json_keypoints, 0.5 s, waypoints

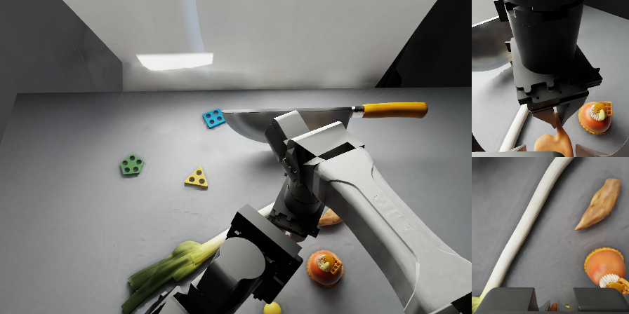R 339 -44 87, 0 1 -100, -40 -92 -1, 7. L 311 -10 97, 67 -51 -53, -62 -79 -2, 62. Camera 142 32 736, 49 2 -87, 5 -100 0
{"right": {"points": [338.9, -45.0, 206.9, 344.7, -31.8, 87.0, 333.9, -56.7, 86.8]}, "left": {"points": [230.1, 51.2, 161.2, 285.7, -42.4, 96.2, 336.1, 21.8, 98.2]}}

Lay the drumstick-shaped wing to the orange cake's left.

{"right": {"points": [343.4, -45.3, 196.0, 347.3, -36.2, 76.0, 339.4, -54.6, 76.0]}, "left": {"points": [276.2, 109.0, 168.1, 331.7, 15.4, 102.7, 382.4, 80.7, 104.6]}}
